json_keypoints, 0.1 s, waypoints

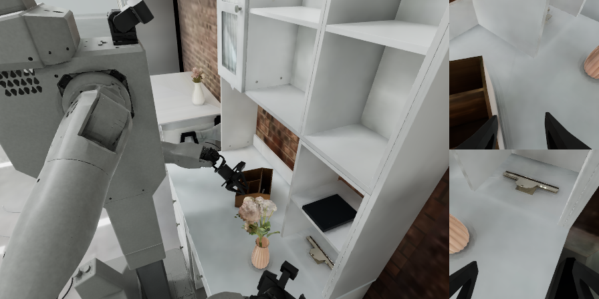R 406 -479 150, 75 36 -56, 44 -90 0, 89. L 470 -39 148, 51 -68 -53, -78 -63 6, 43. Camera 76 -779 940, 31 77 -56, 93 -37 0
{"right": {"points": [316.2, -522.5, 216.8, 381.9, -430.0, 149.7, 429.6, -528.0, 149.9]}, "left": {"points": [409.0, 41.6, 212.4, 445.4, -59.3, 150.0, 494.4, -19.7, 146.6]}}

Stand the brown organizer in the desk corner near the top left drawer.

{"right": {"points": [319.6, -523.9, 220.3, 385.1, -431.2, 153.1, 432.9, -530.2, 153.0]}, "left": {"points": [439.2, 75.5, 227.1, 487.7, -11.3, 152.9, 528.9, 36.1, 150.9]}}
